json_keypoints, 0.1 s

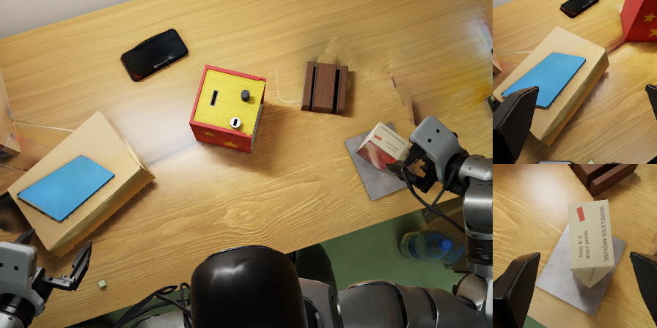R 232 -288 136, 50 42 -76, 63 -77 -1, 67. L 159 281 230, 74 -31 -59, -35 -93 4, 82. Camera 97 10 942, 19 -3 -98, -15 -99 0
{"right": {"points": [171.8, -338.7, 226.8, 204.6, -254.9, 136.4, 259.6, -321.8, 135.8]}, "left": {"points": [69.9, 318.2, 301.2, 141.2, 233.7, 232.2, 177.1, 328.8, 227.8]}}

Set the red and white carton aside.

{"right": {"points": [178.1, -338.7, 229.5, 209.7, -254.8, 138.8, 266.3, -320.1, 139.3]}}
